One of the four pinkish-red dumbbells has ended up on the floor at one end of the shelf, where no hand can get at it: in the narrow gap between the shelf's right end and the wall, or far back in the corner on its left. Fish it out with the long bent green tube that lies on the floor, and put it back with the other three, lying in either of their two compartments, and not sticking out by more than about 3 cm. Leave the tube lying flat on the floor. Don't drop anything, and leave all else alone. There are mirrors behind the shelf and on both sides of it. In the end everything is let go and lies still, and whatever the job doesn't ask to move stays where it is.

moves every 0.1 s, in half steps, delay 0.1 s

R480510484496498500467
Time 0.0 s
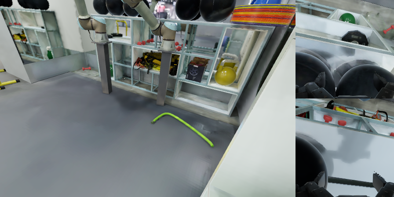C531 R554462661515588545404501529087 L351464752515588545404502527088

R462520468489496500467
R431546440480490500468
R418564424473486498483
R408588413469482498500
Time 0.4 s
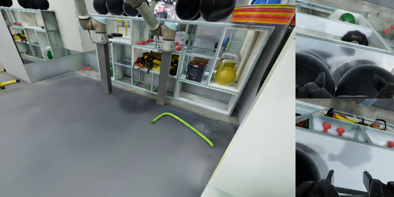C531 R546467654513591539403503526056 L351464752515588545404502527088

R411596414468482496500
R416608416470482496500
R421610416470482491500
R427614416473482488500
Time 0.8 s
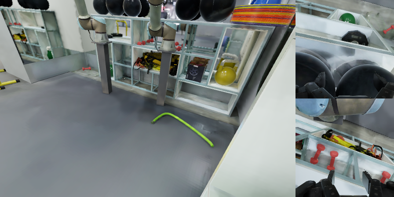C531 R530485638512597522401509513054 L351464752515588545404502527088

R431614414476482484500
R436616412480482484500
R439614409483482481500
R447614405487482480500
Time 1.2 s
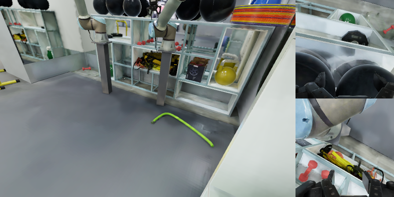C531 R518506623520598509402520500054 L351464752515588545404502527088

R451614401489482479500
R461614399492482482500
R466612395494482481500
R478612392498482481500
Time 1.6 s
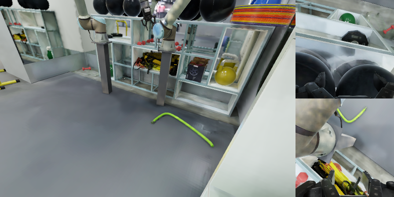C531 R508529602532595506407533485054 L351464752515588545404502527088

R483612390501482482500
R496612389503480486500
R502612388504480485500
R517614393505482487500
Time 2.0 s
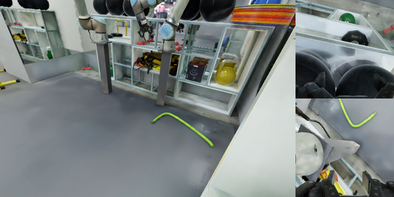C531 R506547585540591511412541476054 L351464752515588545404502527088

R525616396508482488500
R541616402507482491500
R549616405508482492500
R560618411508482494500
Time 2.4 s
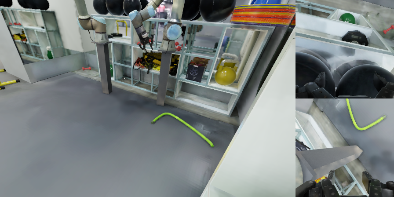C531 R511568566544588519418548468054 L351464752515588545404502527088

R564618416509482496500
R574618423507484497500
R577616426506484499500
R584618432505484502500
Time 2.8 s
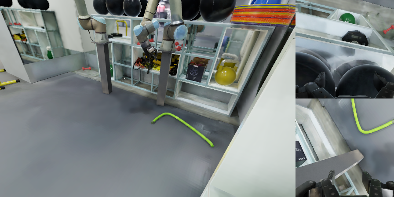C531 R523589551543585528423552462054 L351464752515588545404502527088

R584618436505484502500
R588618441503486503500
R587618443502486506500
R592620450499486509500
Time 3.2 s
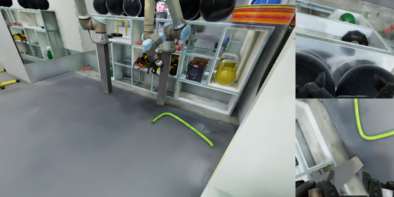C531 R540613538538586535426551455054 L351464752515588545404502527088

R591622454498488510500
R594622460496488511500
R593624463494488511500
R595624468490488513500
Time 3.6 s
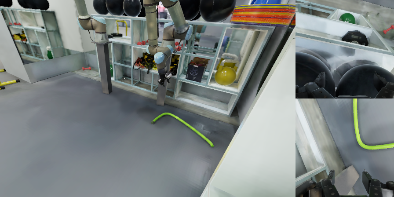C531 R557635530529589536427545448054 L351464752515588545404502527088

R595626473488490514500
R595626479485490515500
R593628484482490514500
R592628491477492517500
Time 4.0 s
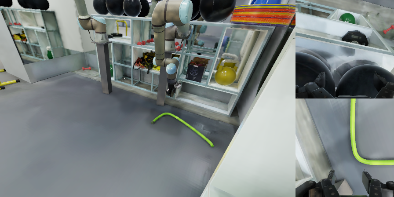C531 R572655526519593530427534441054 L351464752515588545404502527088

R592630496473492518500
R581628500467492520500
R569628503465492519500
R545600505470494515500
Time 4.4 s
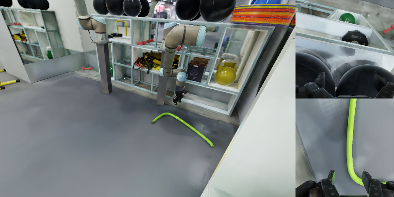C531 R589682525505599510428511432054 L351464752515588545404502527088

R530576504475496513500
R512536502488498507500
R503518503
hold
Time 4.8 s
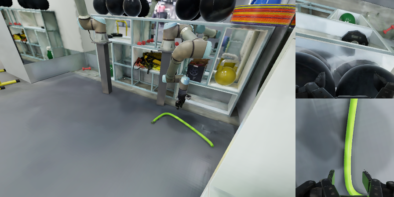C531 R592691526500600500429500430054 L351464752515588545404502527088

hold
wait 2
R502528499
R502554499
R501590502
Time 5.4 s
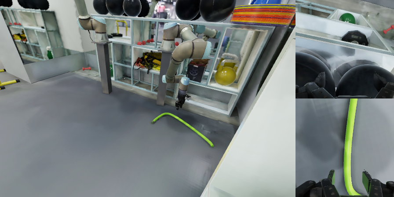C531 R592694525500600500429500430054 L351464752515588545404502527088

R501604502
R501602502
R501588502
R502566504
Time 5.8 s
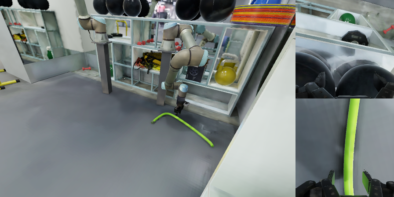C531 R592711525500600500429500430054 L351464752515588545404502527088

R501556502
R501540502
R501532502
R499516503499500498460
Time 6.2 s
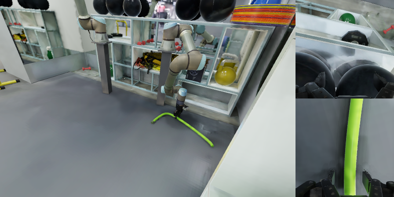C531 R593721525500600500429500430054 L351464752515588545404502527088

R499508503499500498460
R501502502500500500460
R502500504500500500461
R501500502500500500476
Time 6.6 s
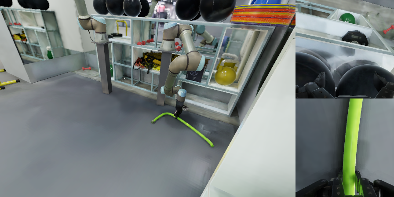C531 R593722525500600499429500430024 L351464752515588545404502527088

R500500500500500500476
R499500503502500499476
R500500500
hold
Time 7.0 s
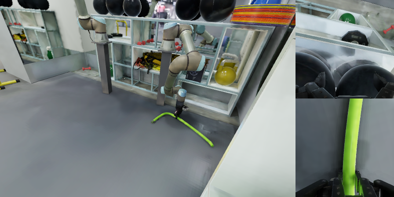C531 R593722525501600500429500430024 L351464752515588545404502527088

hold
hold
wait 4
R497476493 L485512480491496504472
R494452487 L470524461484494509472
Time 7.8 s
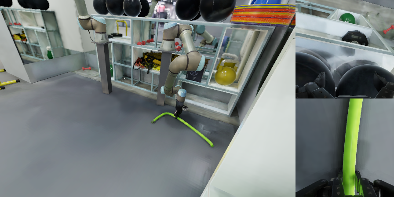C531 R592722526501600500429501430024 L351464752514588544404502527087

R483430475500512500490 L442542425470488517474
R473426468500522500490 L426552403463484520490
R455430461500540500490 L413562383454480524500
R443438459503548501490 L413560378454480524500
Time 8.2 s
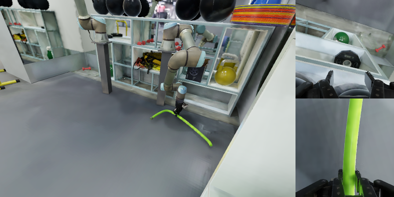C531 R589711522501600501423501437024 L340472738502596527402497519060

R427448457505556502490 L413558374453480527500
R419454458508556503490 L415558371453480527500
R406460458506558504490 L416556369451480528500
R399462458507556506490 L417552368450480526500
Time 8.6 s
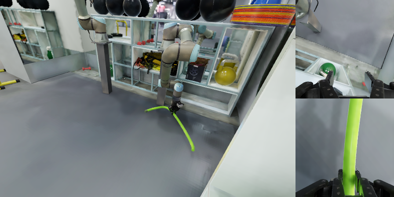C531 R576701515500600504406501466024 L325483715484599496402485510060

R392464461509556505490 L418550365448480526500
R390464462509556507490 L420548364448480526500
R384466463509558505490 L423546361446482527500
R380466462509556505490 L427544359446482527500
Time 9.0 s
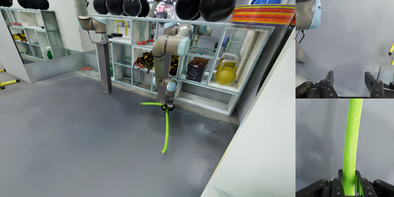C531 R557695508499599510400499501024 L310492691471588463405470505060

R372468465509556505490 L430540356446482527500
R370468466507556506490 L433538354447482529500
R367466470507558506490 L437536353445484530500
R366464470507558506490 L441534351445486530500
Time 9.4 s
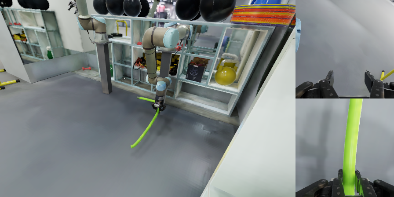C531 R534690502501599516407495536024 L297499665463564433411456507060

R360462473507556506490 L448532348445488528500
R358462474505556507490 L454530348446490527500
R355460477503556507490 L463532346448492526500
R354458480503558507490 L469532346452496525500
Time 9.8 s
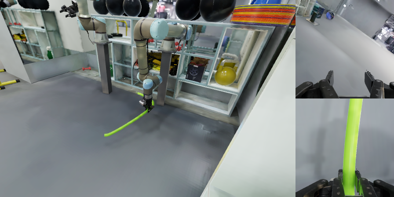C531 R510683498504598519426490566024 L288505637460530413419445519060

R351456483502558506490 L480536346456500519500
R350454486502558506490 L488538344461502515500
R351452488502556506490 L499546346468504507500
R350450490503556507490 L506552347475506502500
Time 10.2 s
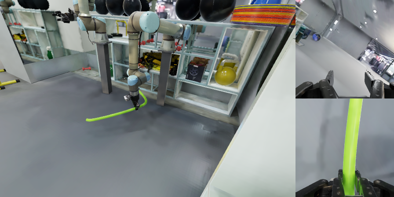C531 R480675495508598520459485590024 L284513605458498409426443536060

R349446493501554508490 L519564355485506491500
R350446495501554508490 L527574360493504483500
R351442498501554506490 L538586371500502474500
R352442500499556507490 L545596376504500470500
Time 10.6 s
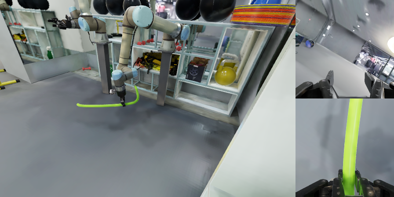C531 R457667494510598518488483598024 L288524583455495411424450542060

R354438504499554509490 L555604389513498468500
R354438504499554509490 L563610397517494469500
R355436506499554509490 L572618413524490470500
R355434507498554510490 L580620422529488470500
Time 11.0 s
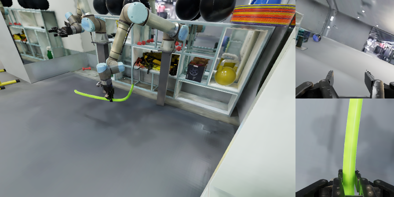C531 R431656495511598515523483596024 L298543563457511410415463537060

R357432511496554511490 L588626441535484474500
R357430511496552511490 L594624451537480475500
R358428515496554511490 L599628466540474476500
R358426515496554511490 L603628476542468476500
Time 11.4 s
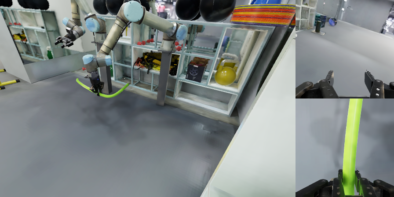C531 R406645497509599510554487583024 L314565552470536412406473520060

R360424518494554511490 L605628490542464476500
R360424518492552512490 L606626498544462475500
R372430522494550511490 L603620508542460476500
R381434522494550511490 L600612514539460479500
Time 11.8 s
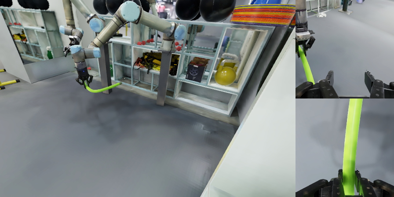C531 R380631500504600504579494561024 L333588550497562421401486493060

R410448519495538509490 L576586515528468484500
R432462514494528507490 L557562512521476489500
R468484507497514503490 L527530506510488493500
R486494504498506501490 L512512503506494498500
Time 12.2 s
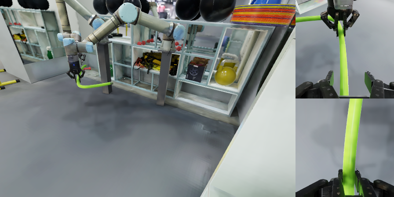C531 R365622503499600500591500541024 L346603553518574435404499473060

hold
hold
hold
hold
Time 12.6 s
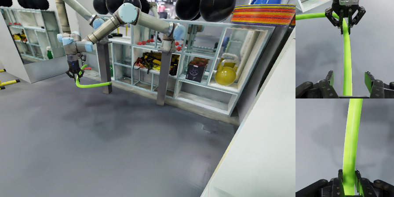C531 R364622503500600500592500540024 L347604553519575436404500472060

L504520483500500500495
L509540466500500500495
L518562445499500498495
L520568439
L518560446
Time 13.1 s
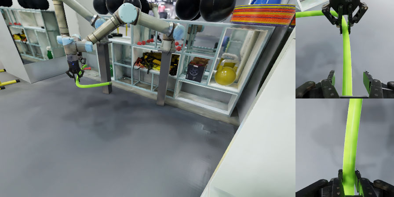C531 R364622503499600500592501540024 L349613545519574436404500472055

L516548461
L512536471
L511534474
L506520484500500500460
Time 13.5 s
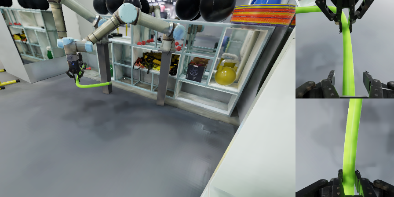C531 R364622503499600500592501540024 L351620539519574436404500472055

L504510494500500500460
L500502500500500500460
L503502501500500500463
L503502501500500500477
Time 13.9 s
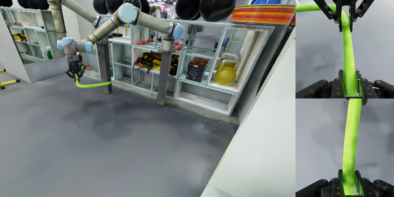C531 R364622503499600500592501540024 L351621537519574436404500472024

L500502500500500500477
L500500500500500500477
hold
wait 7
R500500500500500500536
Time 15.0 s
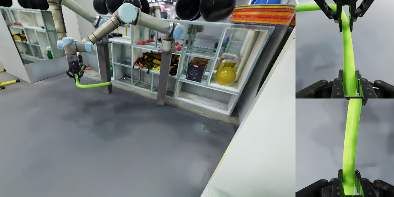C531 R364622503499600500592501540024 L351622537519574436404500472024

R500500500500500500536
R500500500500500500536
R500500500500500500528
R500500500500500500516
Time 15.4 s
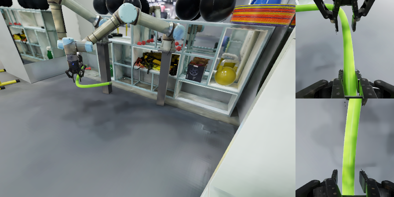C531 R364622503499600500592501540055 L351622537519574436404500472024

hold
hold
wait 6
R500476500
R500450500
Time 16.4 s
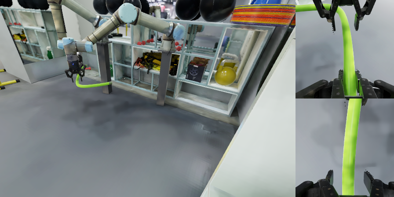C531 R364622503500600500592500540060 L351622537519574436404500472024

R502414499 L484506520504506500490
R504396498 L466512538511512500490
R522410495502496504500 L434524574520524502490
R540430492502492504500 L415530595526532504490
